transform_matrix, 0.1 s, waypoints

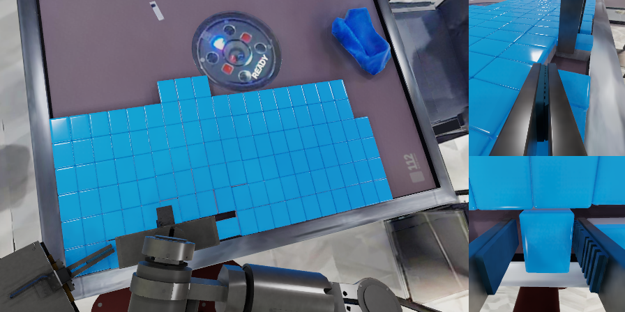R 360 -23 30, 0 3 -100, 3 -100 -3, 42. L 355 93 42, 34 -88 -33, -93 -36 0, 0. Camera 386 -45 653, 18 -21 -96, -18 -97 18
right matrix: 0.999 0.033 -0.005 0.360 0.033 -0.999 0.029 -0.023 -0.004 -0.029 -1.000 0.030; gripper: 0.042
left matrix: 0.115 -0.934 0.338 0.355 -0.314 -0.357 -0.880 0.093 0.942 -0.005 -0.335 0.042; gripper: 0.000

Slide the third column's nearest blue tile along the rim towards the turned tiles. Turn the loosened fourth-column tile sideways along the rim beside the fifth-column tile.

right matrix: 0.999 0.045 -0.002 0.360 0.045 -0.998 0.033 -0.023 0.000 -0.033 -0.999 0.030; gripper: 0.000
left matrix: 0.127 -0.935 0.330 0.351 -0.317 -0.354 -0.880 0.083 0.940 0.007 -0.342 0.040
